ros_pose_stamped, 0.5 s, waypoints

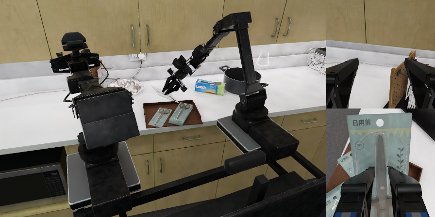R 421 -103 174, 14 73 -67, 93 13 34, 19. L 294 311 466, 100 7 5, 7 -100 -1, 65. Camera -591 313 747, 79 -32 -53, -37 -93 0
right_pose: {position: {x: 0.4205, y: -0.1026, z: 0.1742}, orientation: {x: -0.548, y: -0.732, z: -0.364, w: 0.180}}
right_gripper: {position: 0.0185}
left_pose: {position: {x: 0.2942, y: 0.3115, z: 0.4662}, orientation: {x: -0.690, y: -0.021, z: -0.723, w: 0.026}}
left_gripper: {position: 0.0652}

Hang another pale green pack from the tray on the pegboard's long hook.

right_pose: {position: {x: 0.4354, y: 0.0063, z: 0.2079}, orientation: {x: -0.592, y: -0.520, z: -0.545, w: 0.285}}
right_gripper: {position: 0.0127}
left_pose: {position: {x: 0.2942, y: 0.3114, z: 0.4662}, orientation: {x: -0.690, y: -0.021, z: -0.723, w: 0.026}}
